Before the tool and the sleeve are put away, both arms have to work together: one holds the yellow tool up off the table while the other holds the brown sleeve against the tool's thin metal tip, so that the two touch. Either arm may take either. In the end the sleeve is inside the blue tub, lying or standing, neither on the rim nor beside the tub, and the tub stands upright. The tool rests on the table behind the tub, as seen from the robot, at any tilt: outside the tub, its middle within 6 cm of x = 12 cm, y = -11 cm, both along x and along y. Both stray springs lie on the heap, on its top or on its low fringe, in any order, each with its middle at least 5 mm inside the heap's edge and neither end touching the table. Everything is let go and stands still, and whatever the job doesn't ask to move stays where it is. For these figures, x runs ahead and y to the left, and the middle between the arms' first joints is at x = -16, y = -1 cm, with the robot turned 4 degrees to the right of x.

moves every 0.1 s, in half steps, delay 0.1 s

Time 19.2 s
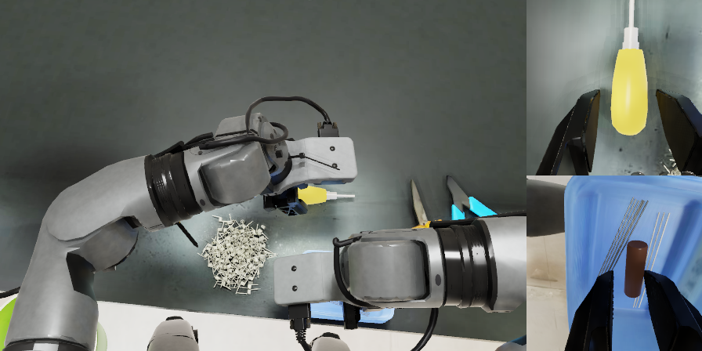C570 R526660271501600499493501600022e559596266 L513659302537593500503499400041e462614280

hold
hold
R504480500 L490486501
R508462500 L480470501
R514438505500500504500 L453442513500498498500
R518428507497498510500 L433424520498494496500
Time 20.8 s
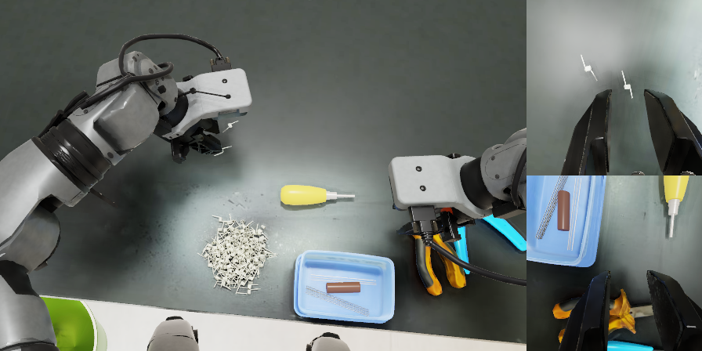C570 R539646290452587494492503600026e572592249 L486655319541591506518498402024e446609277

R505486518505502512500 L494498502
R501492510502502508500 L496498502
R498494504
R498494504
R496494502
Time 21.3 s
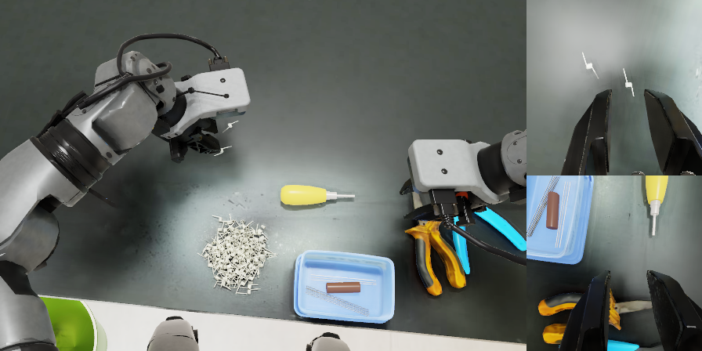C570 R541645294444583495492501600026e571594251 L485655319540591506518499402024e445609277

R496494504
R498496502
hold
hold
hold
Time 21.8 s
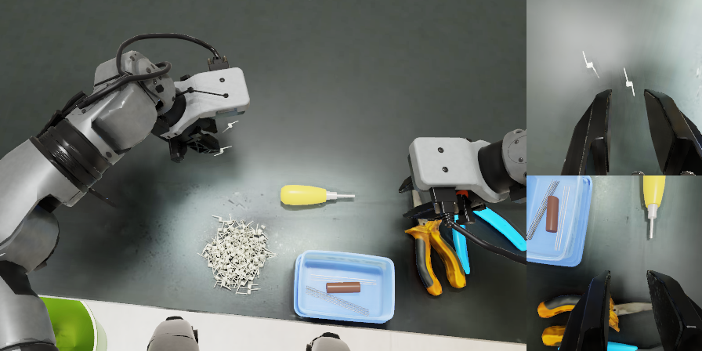C570 R540644294443582495492500600026e572594251 L485655319540591506519498402024e445609277

L500506500
L502514500
L506530498
L508542496
L508536496
L504524500
L502512502
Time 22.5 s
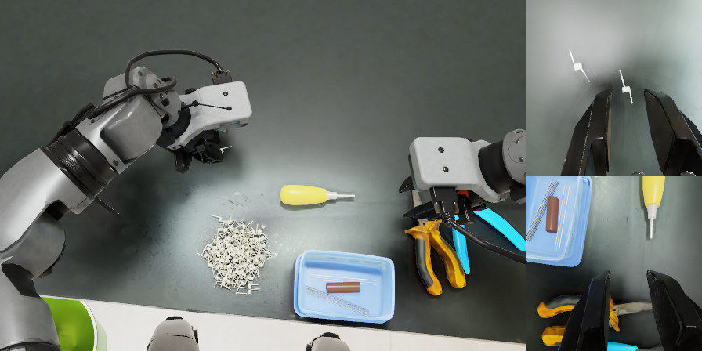C570 R540644294443582495492500600026e572594251 L486661318541591506519497402024e446613277

L502508502
L500508498500500500477
L500508498500500500477
L502508494498500500489
L502508494
